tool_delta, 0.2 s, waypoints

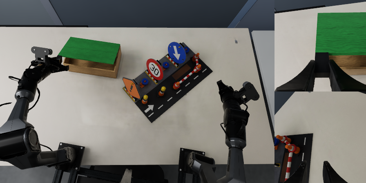R 410 765 251, 28 68 68, 61 42 -67, 21. L -369 795 407, 11 67 73, 99 0 -15, 20. Camera 970, 1 95 30, 100 -1 0

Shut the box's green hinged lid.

R500500500500500500499 L465500518500492499495
